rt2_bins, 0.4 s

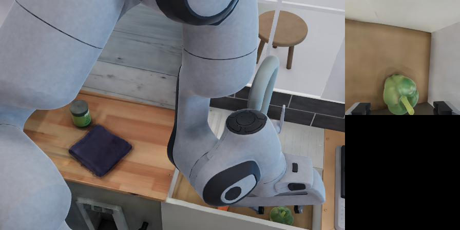R 247 -407 114, -1 -37 -93, 7 -93 37, 67. Camera -229 -294 949, 62 16 -77, 25 -97 0

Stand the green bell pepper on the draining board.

0 128 124 117 128 128 128 30
